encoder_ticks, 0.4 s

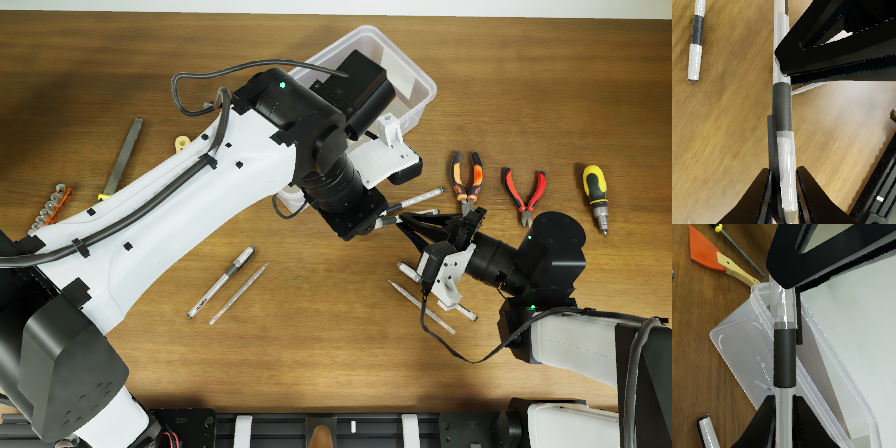R joints -1 85 10 58 -59 -67, 274 -105 140, 50 85 -16, 59 -20 78, 10. L joints -41 106 92 -66 20 11, 259 -43 175, -9 -38 -92, -79 -54 29, 12. Camera 39 -1 747, 36 -1 -93, 1 -100 1
2040,3012,2161,2704,1382,1282,10,1580,3251,3093,1303,2274,2175,12

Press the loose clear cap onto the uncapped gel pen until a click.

2048,3008,2164,2701,1354,1278,0,1575,3260,3095,1318,2275,2174,0
